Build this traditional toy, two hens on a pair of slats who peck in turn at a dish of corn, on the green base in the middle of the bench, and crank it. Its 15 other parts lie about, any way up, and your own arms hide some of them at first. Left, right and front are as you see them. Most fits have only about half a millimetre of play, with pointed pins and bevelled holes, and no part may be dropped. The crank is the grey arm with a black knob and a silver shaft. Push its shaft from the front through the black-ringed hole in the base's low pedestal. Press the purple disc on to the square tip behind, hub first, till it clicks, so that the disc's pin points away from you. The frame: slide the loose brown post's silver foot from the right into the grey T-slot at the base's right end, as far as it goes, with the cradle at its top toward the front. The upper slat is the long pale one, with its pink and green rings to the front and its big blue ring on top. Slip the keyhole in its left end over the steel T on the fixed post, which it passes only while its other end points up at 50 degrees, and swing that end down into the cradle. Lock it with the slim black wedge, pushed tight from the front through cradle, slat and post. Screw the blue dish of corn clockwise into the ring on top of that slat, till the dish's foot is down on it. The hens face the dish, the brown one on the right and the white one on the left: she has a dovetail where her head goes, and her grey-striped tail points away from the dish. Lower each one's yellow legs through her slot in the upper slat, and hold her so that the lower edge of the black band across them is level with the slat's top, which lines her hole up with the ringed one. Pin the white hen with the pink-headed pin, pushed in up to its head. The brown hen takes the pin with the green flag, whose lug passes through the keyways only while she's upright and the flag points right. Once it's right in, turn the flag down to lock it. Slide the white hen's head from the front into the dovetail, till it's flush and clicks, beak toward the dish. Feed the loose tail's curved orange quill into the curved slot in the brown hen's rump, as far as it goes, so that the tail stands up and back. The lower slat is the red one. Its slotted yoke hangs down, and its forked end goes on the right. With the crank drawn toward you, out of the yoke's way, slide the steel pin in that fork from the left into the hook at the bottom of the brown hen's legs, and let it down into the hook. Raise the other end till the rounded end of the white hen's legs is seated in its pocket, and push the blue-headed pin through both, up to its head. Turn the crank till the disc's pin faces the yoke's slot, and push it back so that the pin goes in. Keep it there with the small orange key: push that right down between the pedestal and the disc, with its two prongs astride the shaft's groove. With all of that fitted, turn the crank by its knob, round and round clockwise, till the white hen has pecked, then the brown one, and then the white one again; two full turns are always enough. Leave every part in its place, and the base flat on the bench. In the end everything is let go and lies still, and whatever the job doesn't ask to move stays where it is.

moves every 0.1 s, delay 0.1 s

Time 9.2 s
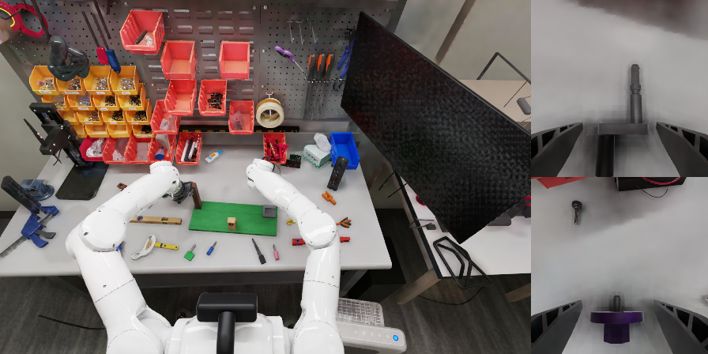C552 R513757434516586547595500468064e545679337 L414759425494591542596493529065e400660323

R501505501 L500503502
L501503502e492512500
L501505502e490514500
Re501507501 L502508501
Re501508501 L502507501
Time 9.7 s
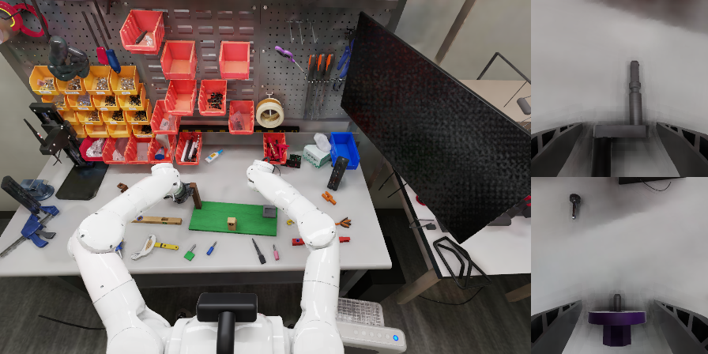C552 R513759435517586547595500468064e545681337 L414762425494591542596493529065e398665324

R498501499 L500503502
R500500500500500499460 L501502501500500500460e496507500
R500500500500500500460 L501502500500500501460e496506500
R500499500500500500460 L502501500500500500460
R500499501500500500460 L502501499500500500460
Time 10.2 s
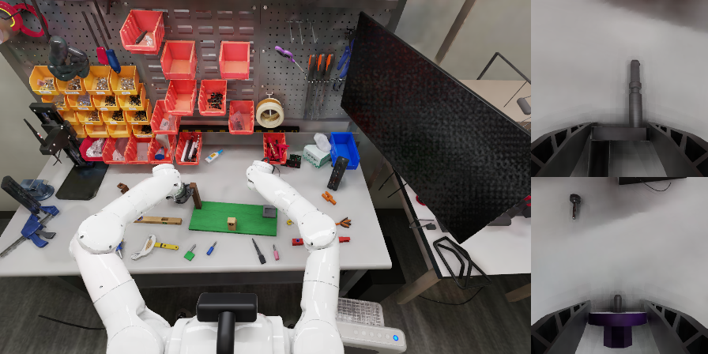C552 R513759435516587547595500468048e545682337 L414762425493590542596494529049e397667324

R501500501500500500460 L501501499500500499460
R500500500500500500460 L501501499500501500460
hold
hold
hold
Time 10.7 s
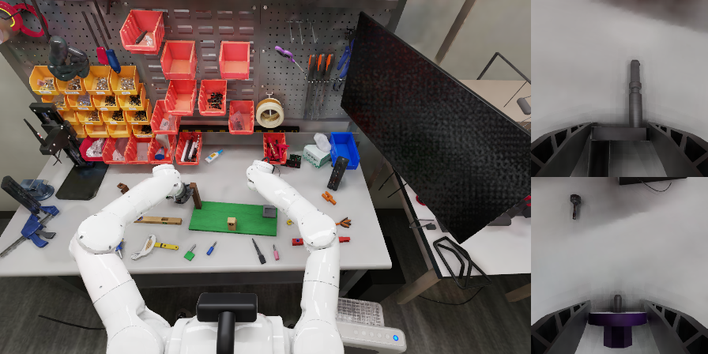C552 R513759435516587547595500468048e545682337 L414762426494590542596493528049e397667324

hold
R501493500 L500487499
R501485500 L500474500
R499477501 L489463503
R497475500 L480461503502499499490e484497487
R497484500 L479472489503499495490e468504475
R497494499 L486483477504501490490
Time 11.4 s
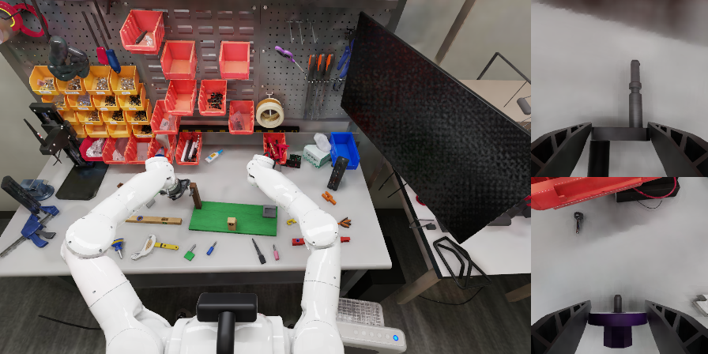C552 R514751435517586548595499467048e546679337 L410752423495591541596493527049e392664319

R497501498e501505501 L490490469503503489490
R497501498e501505501 L493489469503503490490
L493490468503502490490
L493491467503502490490
L494493480503501493490
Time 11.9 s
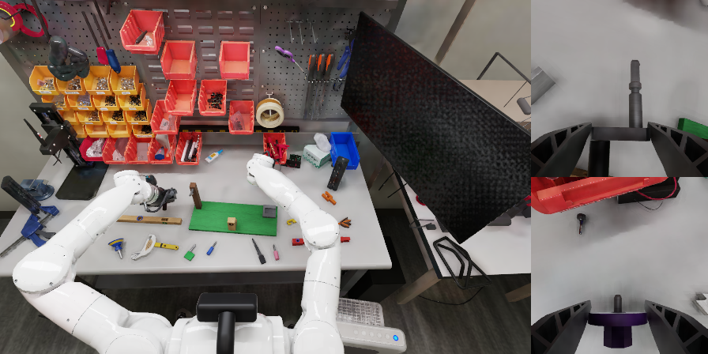C552 R513750435517586547595499468048e546680337 L406748406514589544594474523049e375669300

L502491481503502493490e485517473
L507489474503502491490
L507487469503502489490
L505489482503501494490
L511487487503501495490
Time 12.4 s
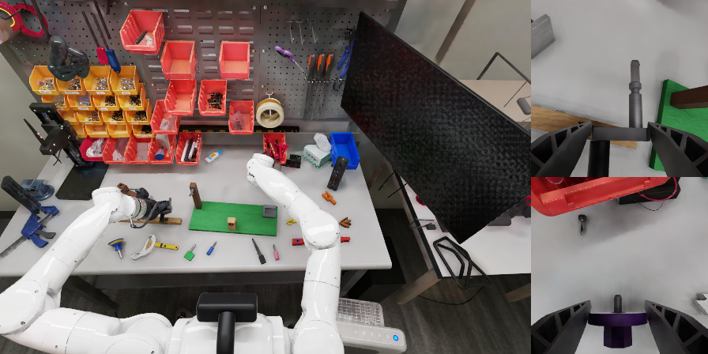C552 R513750435517586547595500468048e546680337 L408746392528584545590460518049e366679283

L520485483503502493490
L523485478503502491490
L514489487503501495490
L515488489502501496490
L521486486502501494490
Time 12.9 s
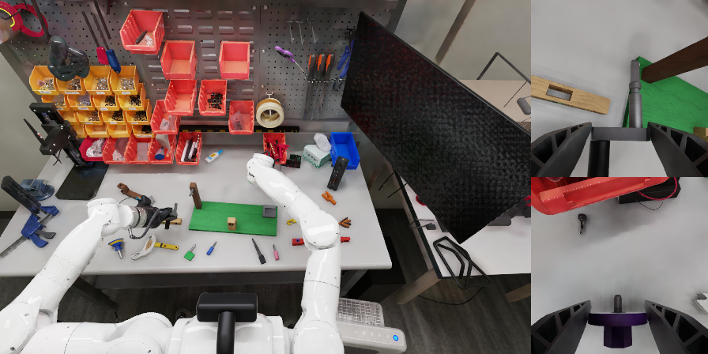C552 R513750435517587547595500468048e546680337 L417741383539580546585450514049e364686274

L526484483503501492490
L515489490503500495490
L516488489503501496490
L521486485502501494490
L526485482502501493490
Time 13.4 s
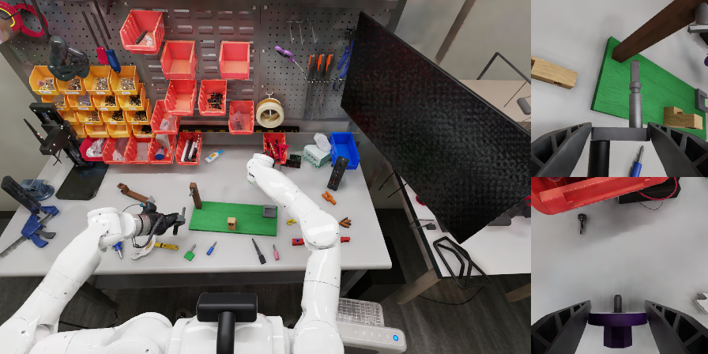C552 R513750435517587547595500468048e546680337 L428737374549574547580441511049e364692267

L515489490502500496490
L516490489503501496490
L521488486503501494490
L527487482502501492490e502505485
L516490490502500495490e501500490
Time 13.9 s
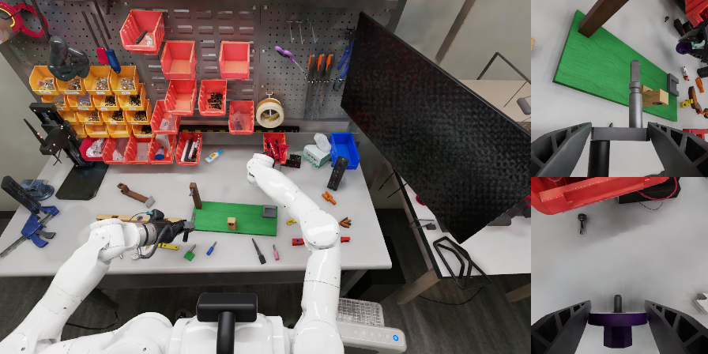C552 R513750435517587547595500468048e546680337 L440732366557567547573432507049e365698261

L517499490502501495490
L524503489502501493490
L531506484501502492490
L518504490501501495490
L516512495501501495490
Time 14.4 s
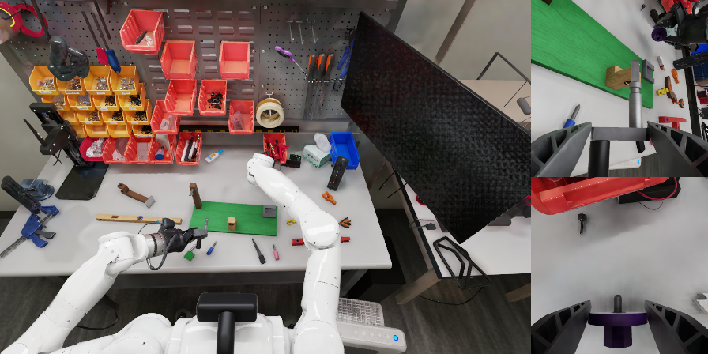C552 R513750435517587547595500468048e546680337 L453731359566558547565424503049e366699256

L520519499502501493490
L526526494500501492490
L515517496499500496490e498492503
L514519497500501497490e497488508
L515520502502501496490
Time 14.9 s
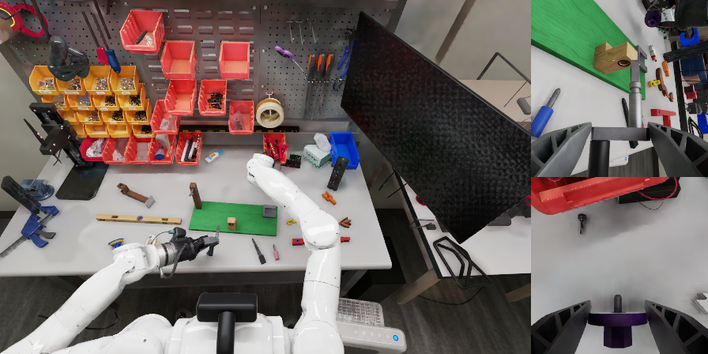C552 R513750435517587547595500468048e546680337 L463739357573550547557418500049e366699256

L514525499500501496490
L510521501500501497490
L506515501
L503511506500500499490
L502507510
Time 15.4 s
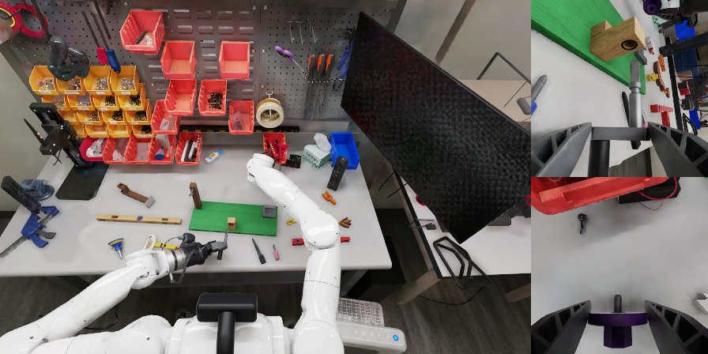C552 R513750435517587547595500468048e546680337 L470747356577545545551414497049e364694263

L500507511
L500505509500499499490
L500505509
L500506509
L500505509
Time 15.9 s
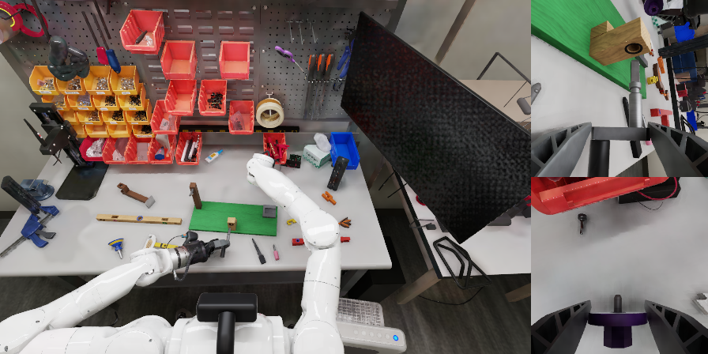C552 R513750435517587547595500468048e546680337 L472750359578543545550413497049e364690270

L499504507
L498502505
L498501504
L497500504
L497500504
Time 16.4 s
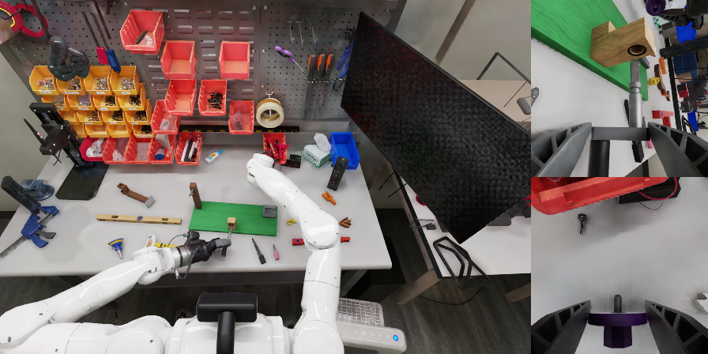C552 R513750435517587547595500468048e546680337 L473751361578544545550413497049e364689273

L497500504
L498500503
L499499502
hold
hold
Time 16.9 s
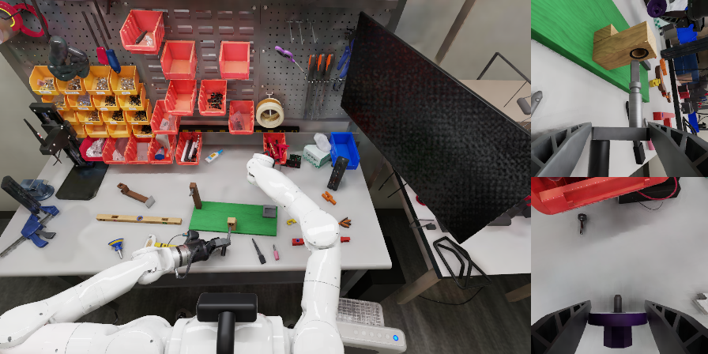C552 R513750435517587547595500468048e546680337 L472751361577544546550414498049e364688274

L501498504500501499490
L503496507
L502497509
L501498509
L500499510
L501499510
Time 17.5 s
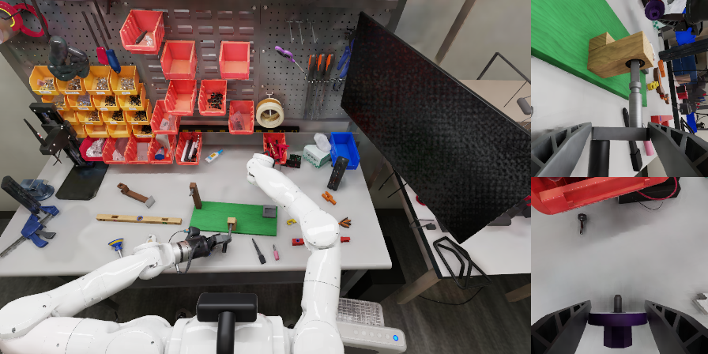C552 R513750435517587547595500468048e546680337 L473750365578543545549413497049e365686278

L501500510
L500500510
L500500510
L501500510
L501500511
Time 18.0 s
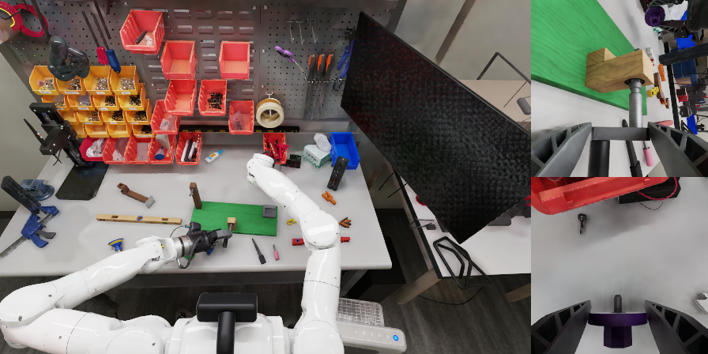C552 R513750435517587547595500468048e546680337 L473750370578543545549413497049e366683284

L500499511
L500499510
L500500506
L500500506
L500499507
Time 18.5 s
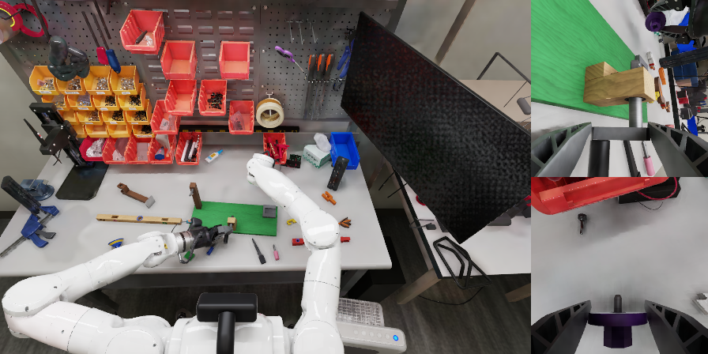C552 R513750435517587547595500468048e546680337 L473750374578543545549413497049e367682288

L500499508
L500499508
L500499506
L500500503
hold
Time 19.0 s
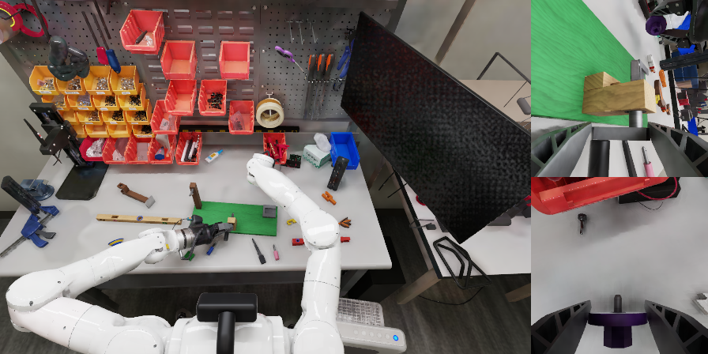C552 R513750435517587547595500468048e546680337 L473750376578543545550413497049e368681291

hold
hold
R488500491501498504490
R475499482502495509490
R480498486501496507490
R479498485501496508490
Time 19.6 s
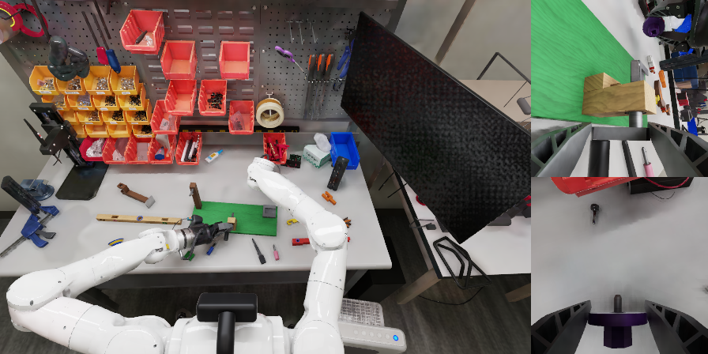C552 R508751431509587549595506471048e552680336 L473750377578543545549413497049e368681291

R473498481502495511490
R469498477502494512490
R479499485501496507490e514510496
R479500484501496507490e513513496
R474499482502495510490
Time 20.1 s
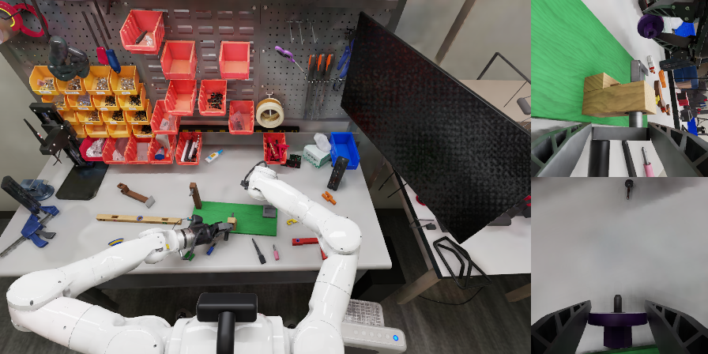C552 R497750423492585552595522478048e561681333 L473750377578543545549413497049e368681291

R470498478503494512490
R481499486502496507490
R481499486502496506490
R476498484502496509490
R476499482502495509490
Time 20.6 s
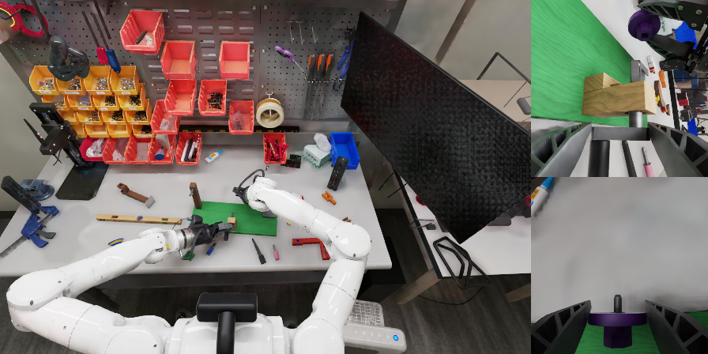C552 R484749414475581553592537487048e567685331 L473750377578543545549413497049e368681291

R481499486502496507490
R490499492501498504490
R493499492501499503490
R494499492
R493499490501499502490
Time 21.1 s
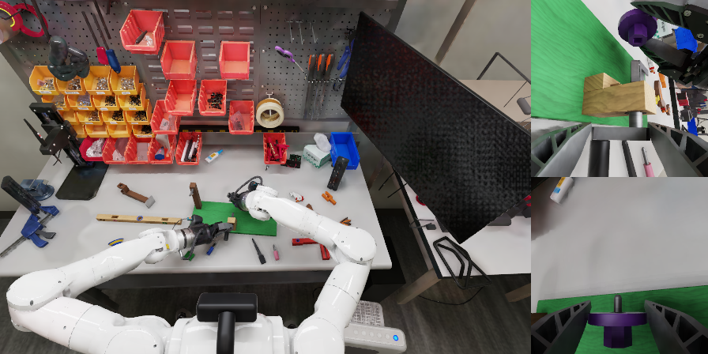C552 R477749408465577553588546492048e571688329 L473750377578543545549413497049e368681291

R494499493e504508498
R496499494501499502490e504508498
R495499494
R497499495501499502490
R496499495
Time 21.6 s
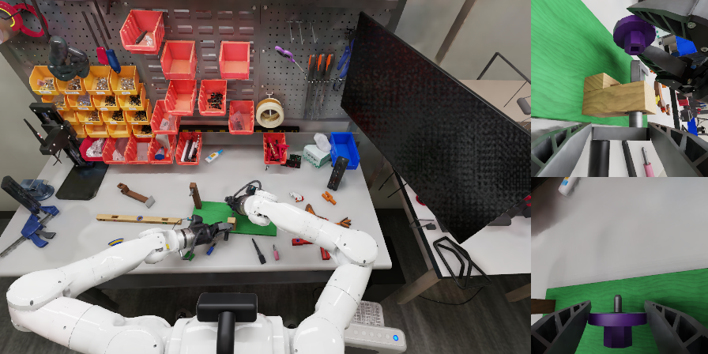C552 R475749404461576553587549494048e572690328 L473750377578543545549413497049e368681291

R498500497
R498499499
hold
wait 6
R499499498501500503490
R499499495502500505490
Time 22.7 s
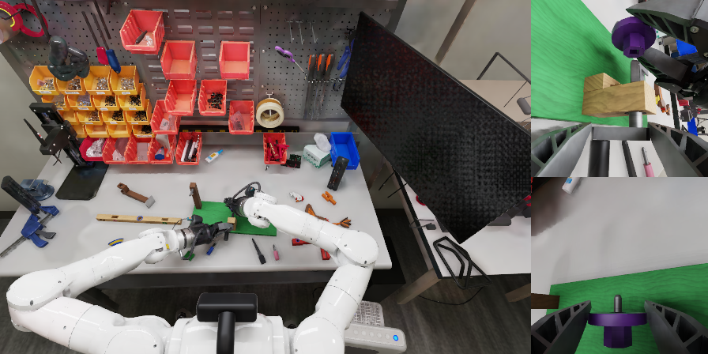C552 R473748402460574553586550495048e573691327 L473750377578543545549413497049e368681291

R502501495501501504490
R501501495
R500500496
R501500497
R501500497 L500499501
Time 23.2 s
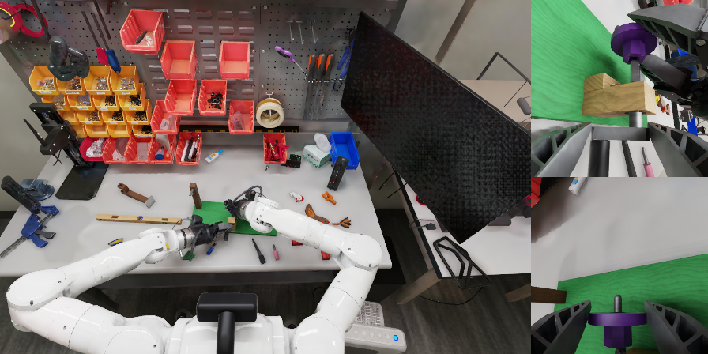C552 R473748400457572554584554495048e576692326 L473750377578543545549413497049e368681291

R501500497
R500501495500499500490 L499499502
R498502494 L498498503501499500490
R497503493499499500490 L497498505
R496503491 L497497506
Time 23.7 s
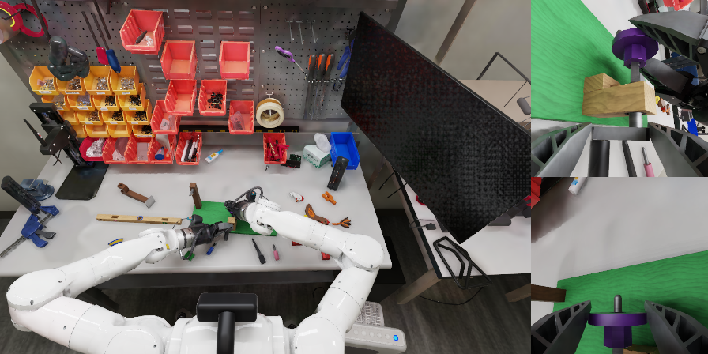C552 R473748399457572555584554495048e576692325 L473750377578543545550413497049e368680291

R496503490 L497497505
R496503490 L497497505
R496502489 L497498505
R496502489 L498498504
R496502488 L498498504
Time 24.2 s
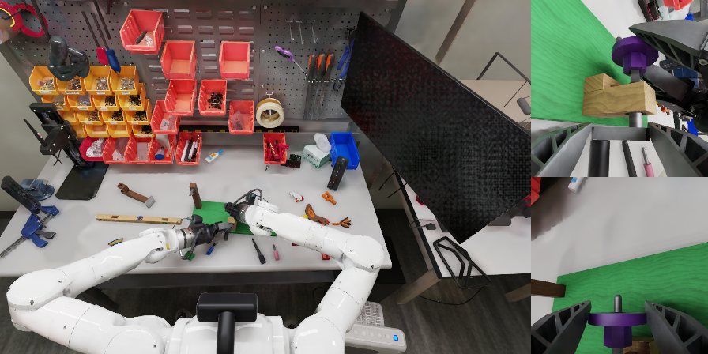C552 R473748397458572555584554495048e577692325 L473750377578543545550413497049e369680291

R496502487 L498498504
R496502489 L498498504
R496503490498497500490 L497498505
R496503491 L497498504
R497502493 L498498504
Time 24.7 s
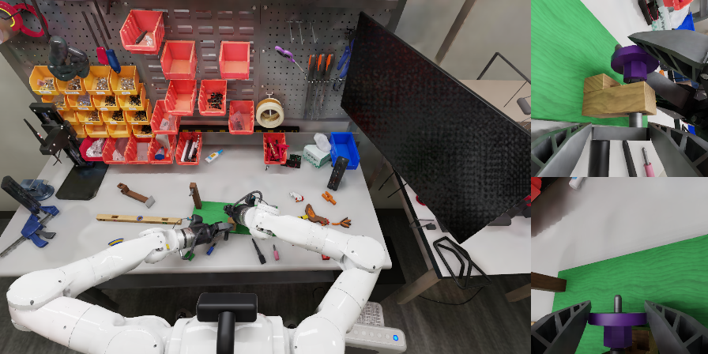C552 R473748394457572555584554495048e577692324 L473750377578543545550413497049e369680291

R497502493 L498498504
R497502494 L498498504
R497502494 L498498504
R497502495 L498498504
R497502495 L498498504
R497502495 L498498504
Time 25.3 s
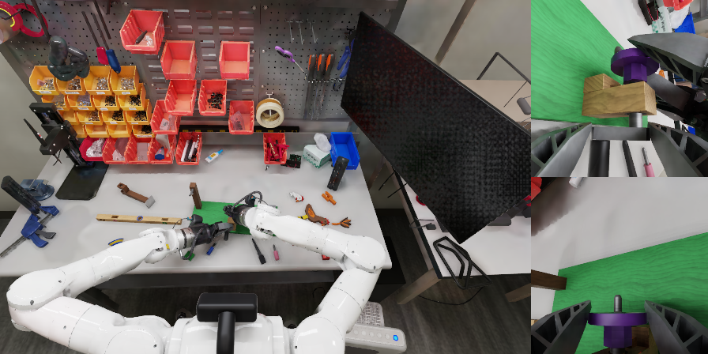C552 R473748394457572555584554495048e578692324 L473750377578543545550413497049e369680291

R497502496 L498498504
R497502496 L498498504
R497502496 L498498504
R497502496 L498498504
R497502496 L498498504
R497502495 L498498504
R497502496 L498498504
R497502496 L498498504
R498501497 L499498503
R499500499500500500490 L500499501500500500490
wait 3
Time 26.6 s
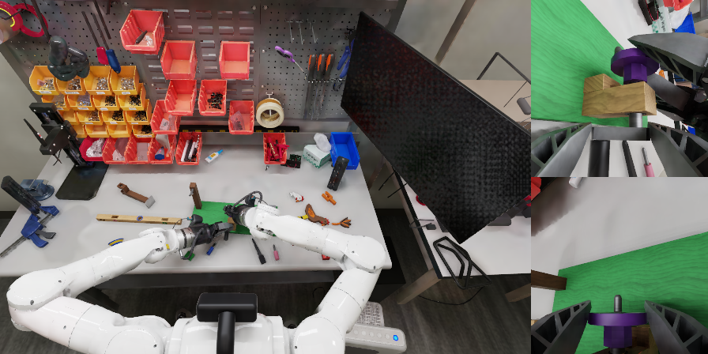C552 R473748394457572555584554495048e578692324 L473750377578543545550413497049e369680291

hold
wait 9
R499500499500500500514
R499500499500500500509
R499500499500499500507
R504500504
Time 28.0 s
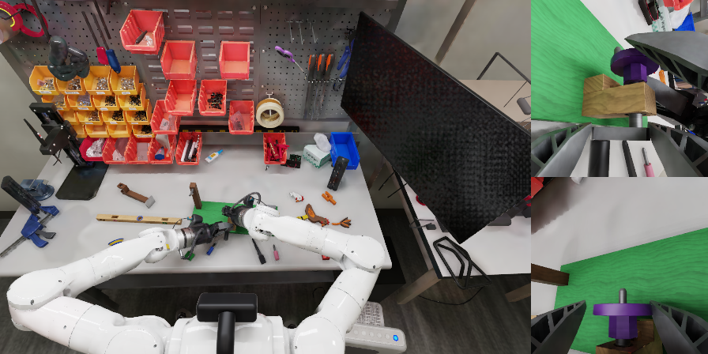C552 R472748392456572554584554496057e577692324 L473750377578543545550413497049e369680291

R504500504
R503500503
R502500502
R502500501
hold
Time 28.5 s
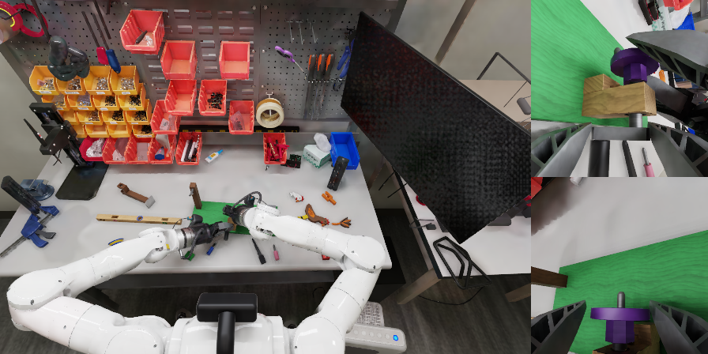C552 R473748393457572554584554496057e578692324 L473750377578543545550413497049e369680291

hold
hold
hold
L500499499501500501508
L500500498501499503500
L500500497501499503500
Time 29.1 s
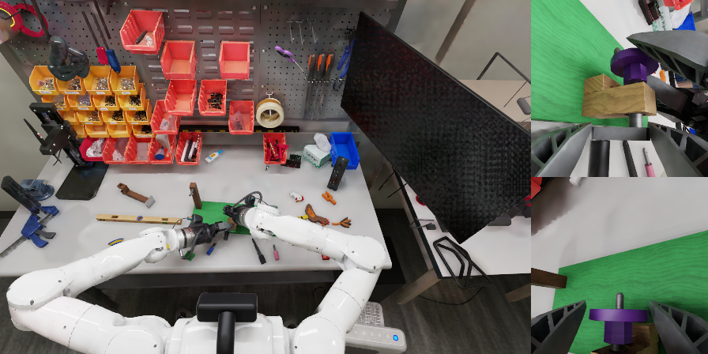C552 R473748393457572554584554496057e578692324 L473750377577544545551414497049e368680291

L502500493500501503500
L503501492499501499500
L504502492499501494500
L504502492499502495500
L504503493
